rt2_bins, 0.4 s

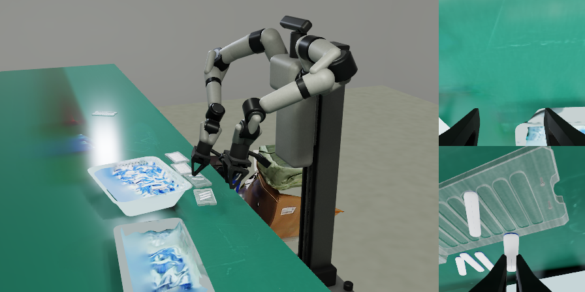R 369 -77 47, 36 -7 -93, 27 96 2, 7. L 357 294 160, 26 -1 -97, 7 100 1, 47. Camera 885 1717 839, -31 -89 -34, -95 33 0

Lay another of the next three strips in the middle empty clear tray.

0 121 129 127 128 128 115 249 128 128 128 128 128 128 119
